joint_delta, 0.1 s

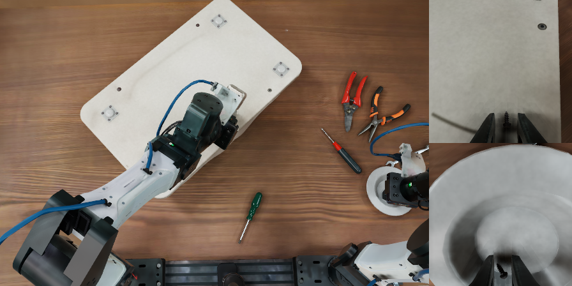R joints -44 95 44 -43 -6 -35, 171 -396 20, 2 12 -99, -17 -98 -13, 13. L joints -36 93 48 5 2 2, 352 -8 134, 62 -47 -63, -61 -79 0, 16. Camera 33 26 909, 30 0 -95, -2 -100 -1

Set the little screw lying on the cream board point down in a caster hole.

R501506494504503501499 L499508502496499499499
